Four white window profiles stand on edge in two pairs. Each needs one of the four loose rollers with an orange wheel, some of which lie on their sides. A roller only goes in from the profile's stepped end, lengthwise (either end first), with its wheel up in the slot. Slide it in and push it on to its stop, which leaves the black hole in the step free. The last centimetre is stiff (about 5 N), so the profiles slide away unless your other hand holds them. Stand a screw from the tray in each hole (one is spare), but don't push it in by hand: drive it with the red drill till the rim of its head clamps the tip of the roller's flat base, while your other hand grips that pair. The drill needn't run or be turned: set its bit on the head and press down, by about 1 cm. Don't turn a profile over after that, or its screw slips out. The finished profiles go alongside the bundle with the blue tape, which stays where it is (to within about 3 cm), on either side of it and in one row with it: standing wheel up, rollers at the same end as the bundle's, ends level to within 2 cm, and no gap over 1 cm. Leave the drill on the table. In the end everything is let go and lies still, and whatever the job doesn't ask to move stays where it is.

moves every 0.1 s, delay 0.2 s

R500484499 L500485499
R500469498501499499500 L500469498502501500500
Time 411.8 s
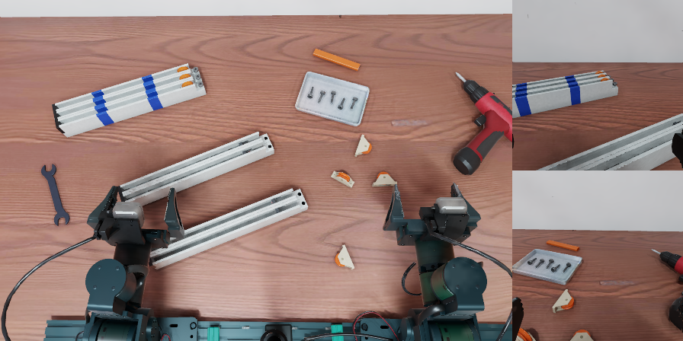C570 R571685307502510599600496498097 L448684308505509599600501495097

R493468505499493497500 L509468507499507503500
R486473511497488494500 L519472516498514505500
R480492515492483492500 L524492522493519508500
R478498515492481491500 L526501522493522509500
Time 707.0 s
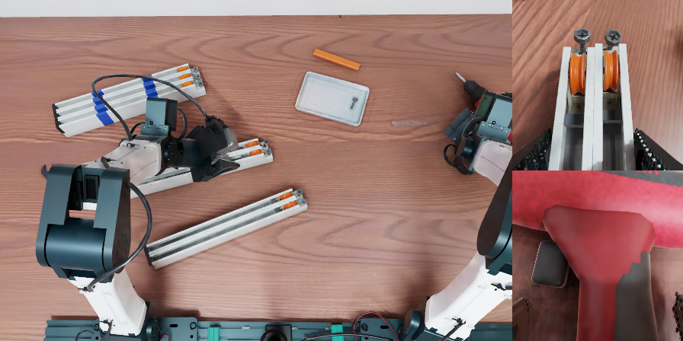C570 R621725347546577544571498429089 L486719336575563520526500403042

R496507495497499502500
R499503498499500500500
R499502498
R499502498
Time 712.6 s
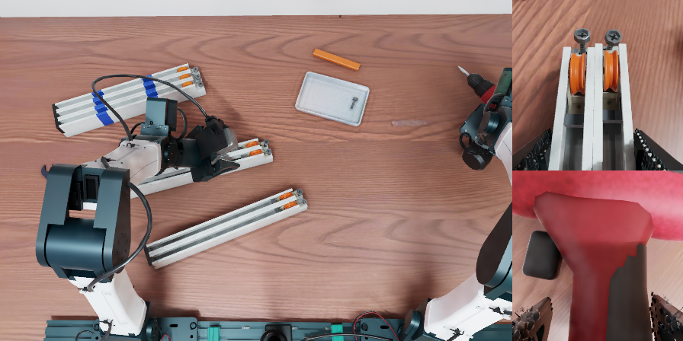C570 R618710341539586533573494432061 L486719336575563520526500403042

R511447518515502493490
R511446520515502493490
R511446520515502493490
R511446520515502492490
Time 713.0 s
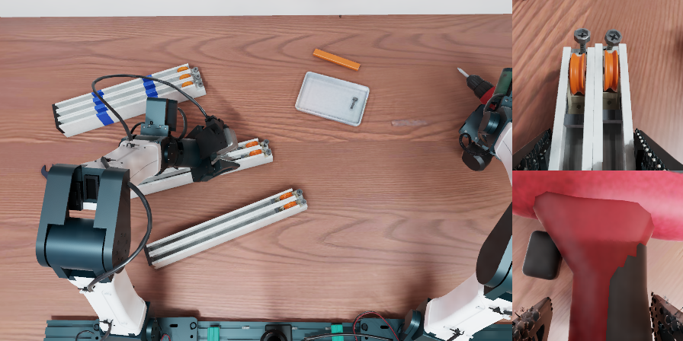C570 R618710341538586533573493432061 L486719336575563520526500403042

R511446520515502492490
R512446519515502492490
R512446519515502493490
R512446519515502493490
R512446520516502493490
R500500500500500500490
hold
R501498501
R503491504503501498490
R509468515510501495490
R515438527519503490490
R518424531523503489490
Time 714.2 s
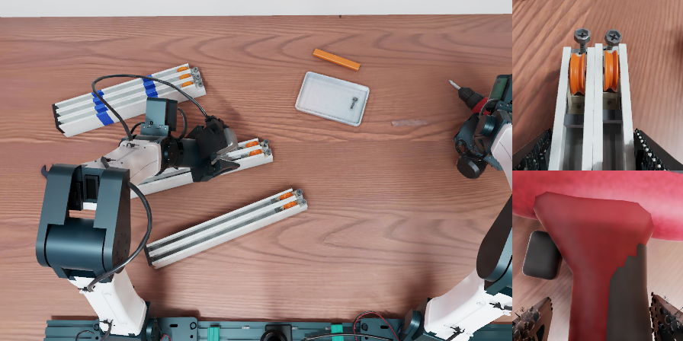C570 R616716338535590527574492433061 L486719336575563520526500403042

R518425530522503489490
R517427528521503489490
R515430526520503490490
R515434523519503490490
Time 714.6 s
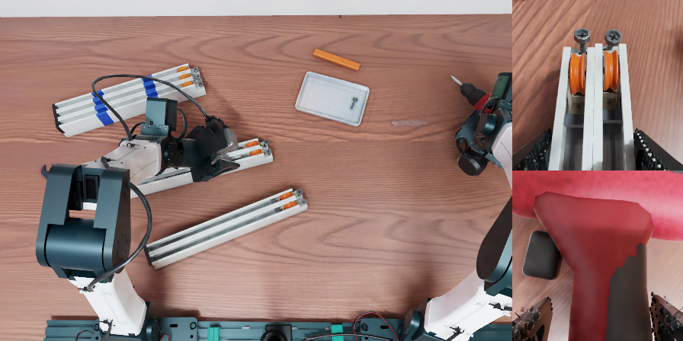C570 R616714339536588530574493433061 L486719336575563520526500403042

R515435522518503490490
R515436522518503490490
R514435522518503490490
R514436522518503491490
R515435522518503491490
R515435522518503490490
R514435523518503490490
R514435522518503490490
R515435522518503490490
R515435522518504491490
R500500500500500500490
hold
R501498501
R503491504503500499490
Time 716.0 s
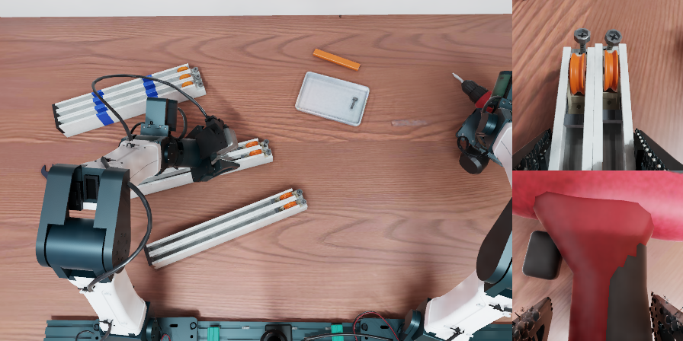C570 R616714339536588530574493433061 L486719336575563520526500403042

R509466516510502495490
R517431529520504489490
R521414534525505487490
R522416533525505487490
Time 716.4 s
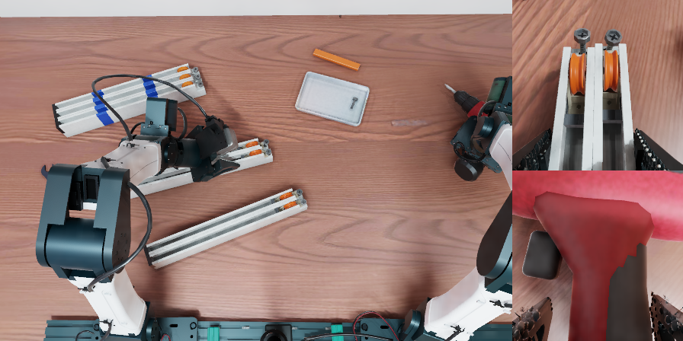C570 R615718337533591526575492434061 L486719336575563520526500403042

R520419530524505488490
R518427526521504489490
R515436521518504491490
R514439521517504491490
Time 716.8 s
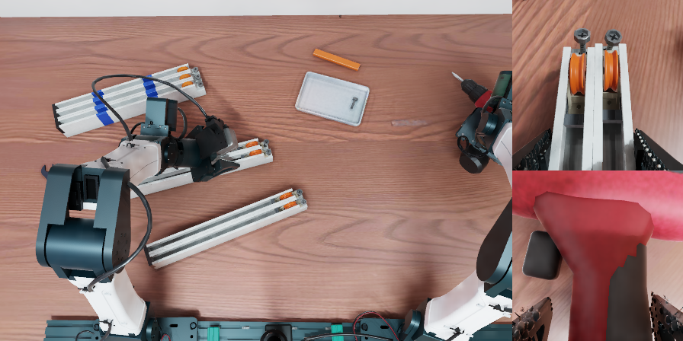C570 R617712340536588532574493433061 L486719336575563520526500403042

R514439521517504491490
R514439521517504491490
R515439521517504491490
R515439521517504491490
R513442519516504492490
R511447517515503493490
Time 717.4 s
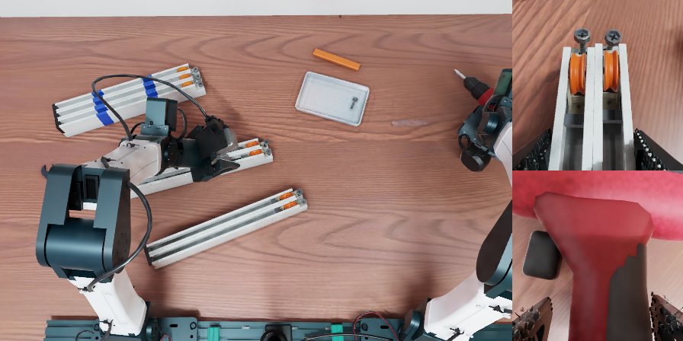C570 R617711341538587533574493433061 L486719336575563520526500403042

R510451515514503494490
R510452515514503494490
R510452515514503494490
R510452515514503494490
R509452515514503494490
R509452515514503494490
R509456514513503494490
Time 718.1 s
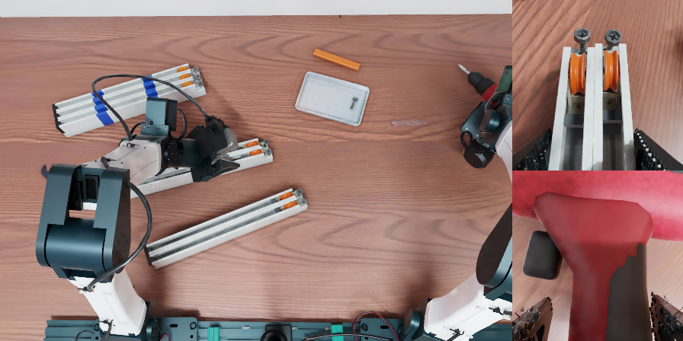C570 R618709342539586534574494433061 L486719336575563520526500403042

R508462512511503495490
R507467511510502496490
R507468510509502496490
R506468510509502496490
